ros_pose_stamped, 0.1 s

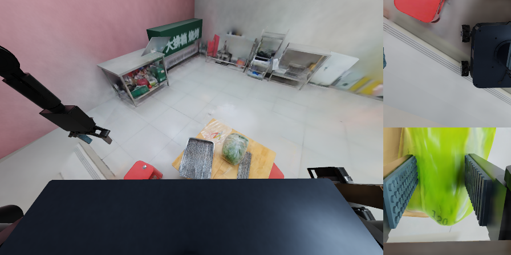R 70 -398 57, -14 -50 -85, -21 -83 52, 36. L 366 423 596, -1 0 -100, -3 -100 0, 84. Base. Camera 110 -1 1035, 61 0 -79, -1 -100 0
right_pose: {position: {x: 0.0697, y: -0.3978, z: 0.0567}, orientation: {x: 0.955, y: -0.121, z: -0.037, w: 0.268}}
right_gripper: {position: 0.0361}
left_pose: {position: {x: 0.3665, y: 0.4232, z: 0.5958}, orientation: {x: 1.000, y: -0.014, z: -0.004, w: 0.000}}
left_gripper: {position: 0.0844}
base: {forward: 0.0000, left: 0.0000, turn_left: 0.000}

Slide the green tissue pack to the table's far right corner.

right_pose: {position: {x: 0.0698, y: -0.3989, z: 0.0565}, orientation: {x: 0.955, y: -0.121, z: -0.037, w: 0.268}}
right_gripper: {position: 0.0776}
left_pose: {position: {x: 0.3665, y: 0.4233, z: 0.5957}, orientation: {x: 1.000, y: -0.014, z: -0.004, w: 0.000}}
